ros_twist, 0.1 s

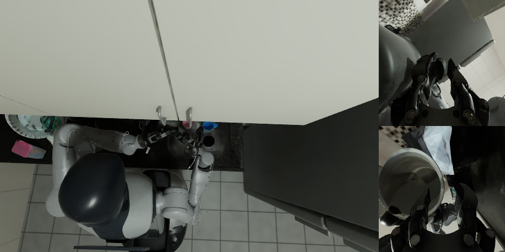R 379 -219 297, 72 69 3, -20 25 -95, 47. L 342 -184 447, 30 -88 36, -60 12 79, 16. Camera 158 -301 1424, 22 1 -98, 4 -100 0

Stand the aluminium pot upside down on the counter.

right_twist: {linear: {x: -0.049, y: -0.126, z: -0.049}, angular: {x: -0.29, y: 0.12, z: 0.02}}
right_gripper: {position: 0.034}
left_twist: {linear: {x: -0.081, y: 0.103, z: -0.054}, angular: {x: 0.33, y: -0.27, z: -0.13}}
left_gripper: {position: 0.000}
